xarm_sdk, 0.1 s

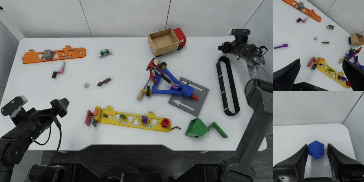R 608 -444 34, 71 0 -71, -1 -100 -1, 39. L 197 272 259, 69 -11 -72, 34 -83 45, 90. Camera 2 -3 847, 40 2 -92, 1 -100 -2
right.set_servo_cartesian([607.7, -443.8, 33.6, -179.0, -44.9, -1.4])
right.set_gripper_position(336)
left.set_servo_cartesian([197.0, 271.8, 258.7, 147.7, -32.1, 40.8])
left.set_gripper_position(765)

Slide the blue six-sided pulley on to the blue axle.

right.set_servo_cartesian([608.7, -439.1, 34.4, -179.7, -45.1, -0.1])
right.set_gripper_position(331)
left.set_servo_cartesian([197.0, 271.8, 258.7, 147.7, -32.2, 40.8])
left.set_gripper_position(770)
